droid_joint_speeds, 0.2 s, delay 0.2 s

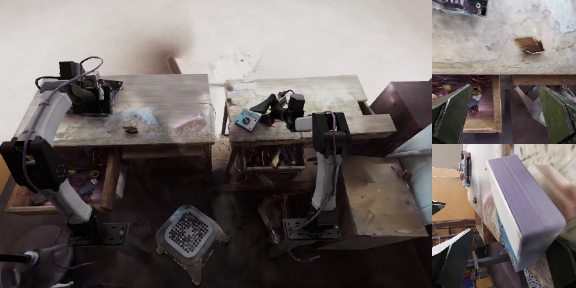R joints 2 131 76 31 -49 55, 517 -237 62, 57 77 -28, 7 -38 -92, 87. L joints 3 102 97 -51 2 2, 431 422 189, 55 0 -83, 1 -100 0, 86. Camera -183 -17 908, 53 -3 -85, -3 -100 1

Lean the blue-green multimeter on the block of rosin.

[-0.06, -0.05, -0.09, 0.01, -0.06, -0.04, 0.00, 0.00, 0.00, 0.00, 0.00, 0.00, 0.00, 0.00]
